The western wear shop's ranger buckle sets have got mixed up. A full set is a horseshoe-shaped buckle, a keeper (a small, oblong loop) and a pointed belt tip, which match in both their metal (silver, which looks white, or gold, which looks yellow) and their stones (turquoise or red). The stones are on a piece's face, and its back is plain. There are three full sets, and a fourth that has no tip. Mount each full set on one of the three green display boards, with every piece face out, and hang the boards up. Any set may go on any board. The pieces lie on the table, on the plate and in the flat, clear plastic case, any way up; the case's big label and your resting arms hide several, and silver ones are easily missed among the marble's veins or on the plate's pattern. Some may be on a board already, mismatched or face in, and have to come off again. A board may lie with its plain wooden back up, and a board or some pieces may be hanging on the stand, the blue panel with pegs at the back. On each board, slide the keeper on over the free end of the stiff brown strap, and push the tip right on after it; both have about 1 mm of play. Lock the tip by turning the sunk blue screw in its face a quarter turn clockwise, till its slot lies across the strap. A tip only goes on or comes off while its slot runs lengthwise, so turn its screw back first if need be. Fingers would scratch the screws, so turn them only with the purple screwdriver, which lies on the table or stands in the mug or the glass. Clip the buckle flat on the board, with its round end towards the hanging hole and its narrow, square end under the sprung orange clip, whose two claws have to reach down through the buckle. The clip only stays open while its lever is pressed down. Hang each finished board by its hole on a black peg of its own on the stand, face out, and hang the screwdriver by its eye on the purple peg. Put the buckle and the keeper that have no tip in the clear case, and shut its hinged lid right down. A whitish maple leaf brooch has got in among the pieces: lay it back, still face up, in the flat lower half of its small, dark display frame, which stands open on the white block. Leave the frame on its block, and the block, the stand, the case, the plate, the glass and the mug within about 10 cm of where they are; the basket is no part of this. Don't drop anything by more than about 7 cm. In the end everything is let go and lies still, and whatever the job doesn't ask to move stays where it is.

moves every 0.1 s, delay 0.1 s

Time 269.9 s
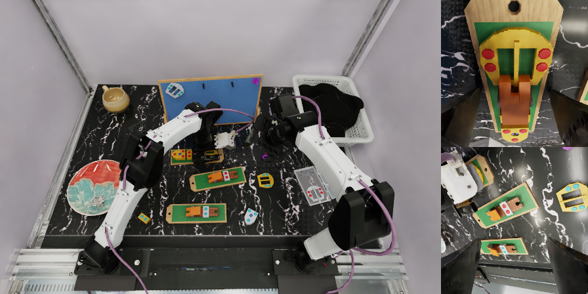C557 R535682363474589538586539468078 L485721381511599500506499400080

L500499500501499501480
L499499500500499501489
L499499500500500501489
L499499500500499501489
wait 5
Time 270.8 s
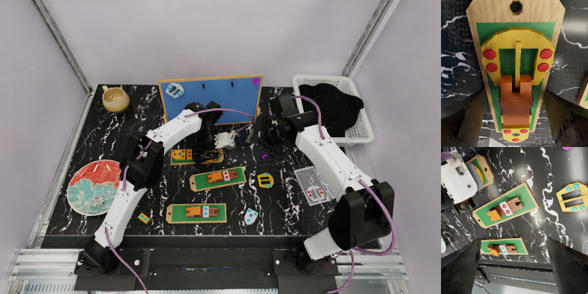C557 R535682363474589538586539468078 L485721381511599500507499400068

L501499501
L501499502
L501499501
hold
